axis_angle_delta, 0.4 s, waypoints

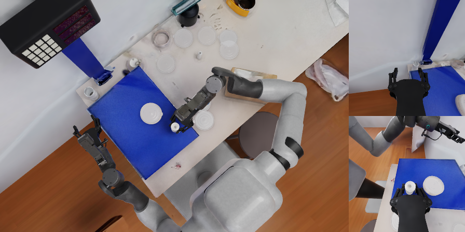R 320 -28 194, -5 82 -57, 100 5 -1, 33. L 567 228 224, 94 -15 -30, -15 -99 1, 72. Camera 237 57 1544, 9 -8 -99, -66 -75 0

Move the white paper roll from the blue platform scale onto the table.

right position: 1.2 -7.7 -0.2; rotation: -0.07 -0.06 -1.00 4.7; gripper: 0.0
